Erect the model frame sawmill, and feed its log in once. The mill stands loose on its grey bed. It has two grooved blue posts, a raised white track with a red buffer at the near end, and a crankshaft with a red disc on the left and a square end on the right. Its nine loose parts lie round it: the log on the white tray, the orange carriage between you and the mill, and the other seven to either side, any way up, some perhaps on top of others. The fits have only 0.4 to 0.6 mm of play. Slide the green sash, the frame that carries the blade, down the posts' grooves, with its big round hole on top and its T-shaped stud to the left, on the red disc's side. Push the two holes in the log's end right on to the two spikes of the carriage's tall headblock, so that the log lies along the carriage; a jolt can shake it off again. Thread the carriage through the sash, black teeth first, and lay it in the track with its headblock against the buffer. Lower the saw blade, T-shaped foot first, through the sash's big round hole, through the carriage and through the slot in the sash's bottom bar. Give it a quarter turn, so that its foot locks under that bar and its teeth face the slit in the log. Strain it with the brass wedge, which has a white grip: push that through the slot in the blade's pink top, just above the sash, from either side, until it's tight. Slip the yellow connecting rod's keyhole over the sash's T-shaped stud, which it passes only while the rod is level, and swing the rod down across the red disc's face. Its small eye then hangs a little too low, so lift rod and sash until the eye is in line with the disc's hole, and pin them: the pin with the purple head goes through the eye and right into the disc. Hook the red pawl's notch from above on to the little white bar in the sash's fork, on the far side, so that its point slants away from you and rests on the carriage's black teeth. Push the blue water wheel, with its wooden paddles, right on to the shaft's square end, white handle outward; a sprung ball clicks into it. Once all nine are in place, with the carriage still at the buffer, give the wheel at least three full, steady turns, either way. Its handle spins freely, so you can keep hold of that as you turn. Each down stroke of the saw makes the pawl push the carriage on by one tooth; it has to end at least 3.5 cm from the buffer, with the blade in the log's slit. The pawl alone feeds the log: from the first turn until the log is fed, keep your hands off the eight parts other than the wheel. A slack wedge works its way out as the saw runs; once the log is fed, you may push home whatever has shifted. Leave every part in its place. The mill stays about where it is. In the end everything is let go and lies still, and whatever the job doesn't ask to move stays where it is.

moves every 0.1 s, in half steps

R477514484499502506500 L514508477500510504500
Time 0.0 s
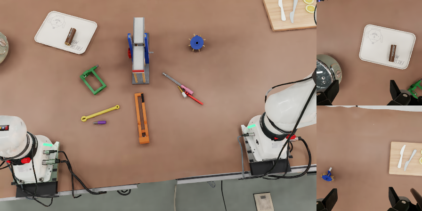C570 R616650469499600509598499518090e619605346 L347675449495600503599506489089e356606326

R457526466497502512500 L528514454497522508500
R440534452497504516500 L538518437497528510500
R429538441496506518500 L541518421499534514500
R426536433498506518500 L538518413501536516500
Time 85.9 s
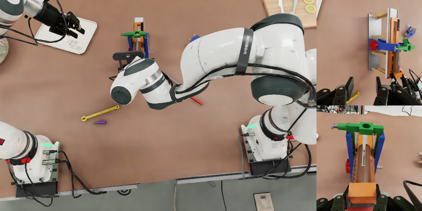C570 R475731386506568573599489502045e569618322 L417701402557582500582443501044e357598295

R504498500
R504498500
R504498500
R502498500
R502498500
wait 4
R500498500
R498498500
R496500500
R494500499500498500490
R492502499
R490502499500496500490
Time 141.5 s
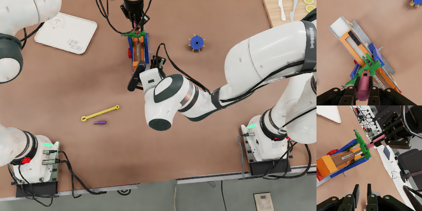C570 R494707377493544590544421542018e593604318 L474707415497600498580501440018e393618333

L496502496
L496498496
L496494496
L496492498
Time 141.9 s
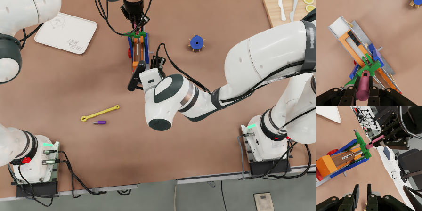C570 R494707377493544590544421542018e593604318 L474707414498600498580501440018e393617332

L496494498
L496498498
hold
hold
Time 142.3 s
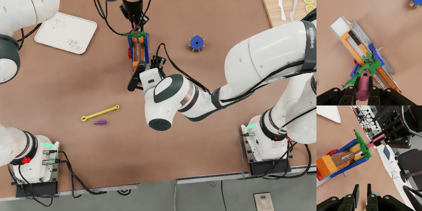C570 R494707377493544590544421542018e593604318 L474706414498600499580501440018e392617332

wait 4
L502502500
L502504500
L502506502
L502508502
L502510502
L502510502
L504510502
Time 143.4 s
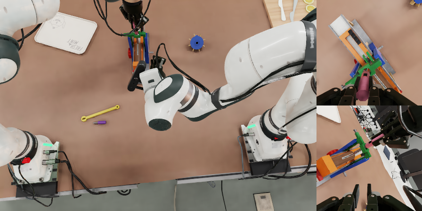C570 R494707377493544590544421542018e593604318 L473707414497600498580501440018e392617332

L504510502
L504512502
L504514502
L504514502
L504512502
L504512502
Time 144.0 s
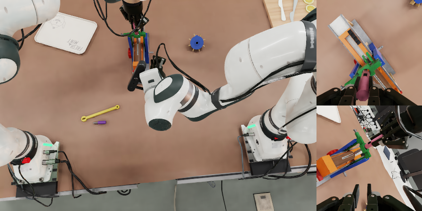C570 R494707377493544590544421542018e593604318 L474708414498600498580501440018e392617332

L504510502
L504510502
L502508502
L502504502
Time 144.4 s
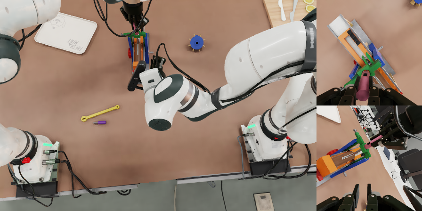C570 R494707377493544590544421542018e593604318 L474709414498600498580501440018e392617332

L502504502
L502504502
L502504502
L502504502
L502504502
L502504502
L502504502
L502504502500514502490
L502502502500528500490
L500502502500540500490
L500502502500546500490
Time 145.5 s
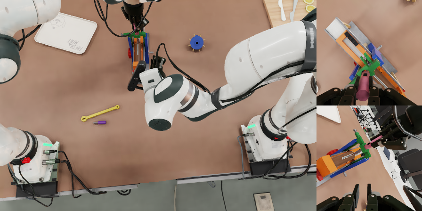C570 R494707377493544590544421542018e593604318 L474709414497600499573502432018e392617332

L498502502500550500490
L498502502500552500490
L498502500500552498490
L496500500500552498490
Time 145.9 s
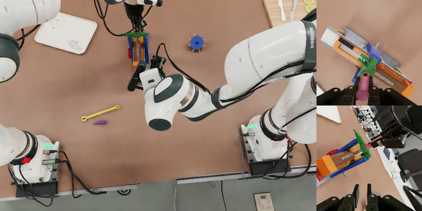C570 R494707377493544590544421542018e593604318 L474709414496600500557502418018e392617332

L496500500500552498490
L496500498500552498490
L496502498500552498490
L496502498500552498490
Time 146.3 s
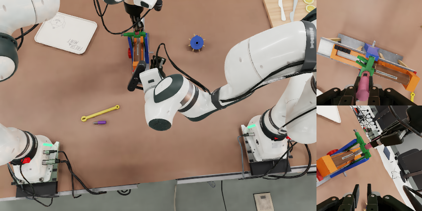C570 R494707377493544590544421542018e593604318 L474709414497600500533501406018e391617333

L496502496502552498490
L496502496502550498490
L494504495502544498490
L494504495502538498490
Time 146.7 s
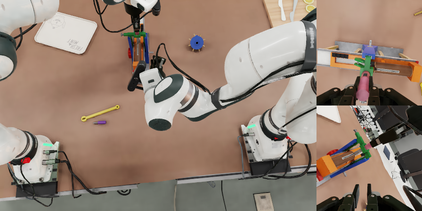C570 R494707377493544590544421542018e593604318 L474709414497600500511501401018e390617333

L494504495502528498490
L494506495502518498490
L496506496502512498490
L496508496502508498490
